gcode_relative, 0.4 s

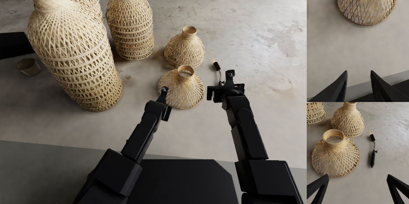R 600 -287 369, 83 -11 -54, -2 -99 17, 99. L 512 -7 291, 40 -15 -90, -34 -94 0, 40. Base. Camera 220 26 888, 50 0 -87, 0 -100 0

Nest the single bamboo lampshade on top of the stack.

T1 G91 G1 X0.0 Y0.0 Z0.0 A0.0 B0.0 C0.0 S98.5
T2 G91 G1 X0.0 Y0.0 Z0.0 A0.0 B0.0 C0.0 S39.8
M100 (base) 19.1 1.6 -1.2
